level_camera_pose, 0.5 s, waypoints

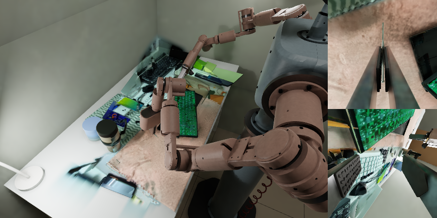R 92 733 1021, -49 51 -70, -2 -81 -58, 60. L -56 773 650, -13 98 13, 78 2 63, 3. Camera 822, 0 69 72, 100 0 0
R523683505451551430498419442060 L486693413487598513578502563003

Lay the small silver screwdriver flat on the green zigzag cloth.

L467699426492598521593500536000
